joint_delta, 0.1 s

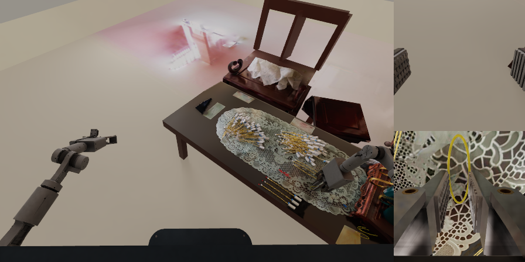R joints -96 72 102 -73 44 74 84, 398 -557 37, 1 6 -100, -100 7 -1, 16. L joints 75 103 -95 -78 10 44 -18, 600 452 177, 72 2 -69, 1 -100 -2, 81. Torso joints 14. Base. Camera 64 2 912, 61 1 -79, 0 -100 -1

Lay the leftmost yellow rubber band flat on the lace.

R559528500552463501494499 B500500500
